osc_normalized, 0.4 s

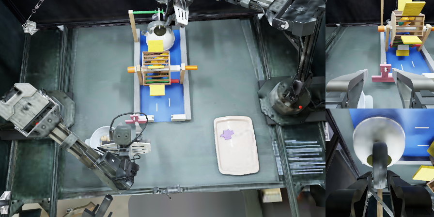R 314 -17 140, 1 57 -82, -100 2 0, 21. L -96 138 148, 90 -2 -44, -2 -100 -1, 45. Camera -316 27 970, 32 -1 -95, -6 -100 -1

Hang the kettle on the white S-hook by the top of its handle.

[-0.001, 0.002, -0.001, 0.000, 0.000, 0.000, 1.00, 0.000, 0.000, 0.000, 0.000, 0.000, 0.000, -0.43]
